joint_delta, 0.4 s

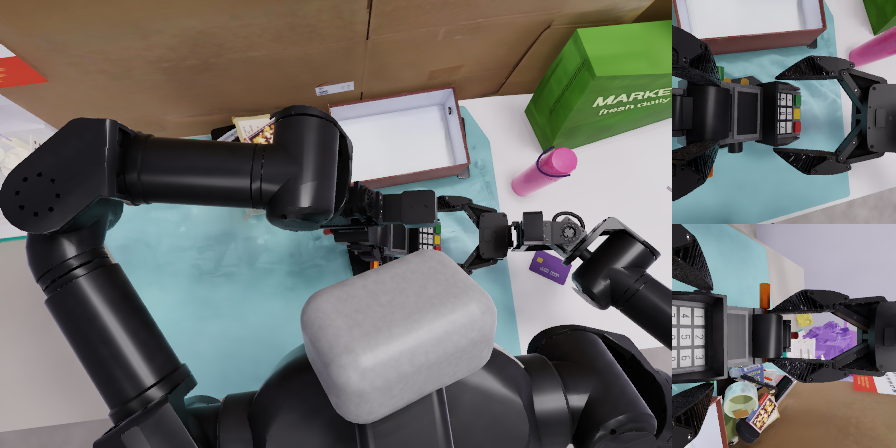R joints 43 -67 -3 -125 -35 -15 43, 242 -116 215, 16 95 -28, 99 -17 1, 90. L joints -102 26 -91 -126 103 68 5, 252 -49 255, -7 -35 -94, -99 16 1, 54. Camera 139 44 1116, 16 -2 -99, -12 -99 0

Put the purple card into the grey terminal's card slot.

R516499486497500500495501 L500500500500500500500460
